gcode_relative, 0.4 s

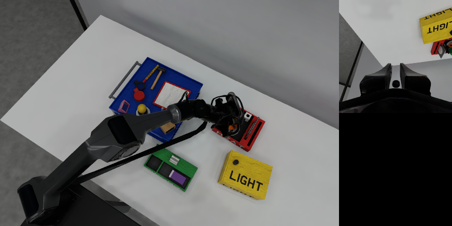R 261 -363 305, 55 -11 -83, 22 98 1, 15. L 547 -56 76, 46 -61 -65, 80 61 -1, 12. Camera 167 1 835, 34 20 -92, 52 -86 0

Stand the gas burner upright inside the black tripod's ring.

T1 G91 G1 X0.0 Y-0.1 Z-0.1 A0.0 B0.0 C0.0 S14.3
T2 G91 G1 X-3.0 Y-4.1 Z-0.9 A0.0 B0.4 C-0.5 S0.0
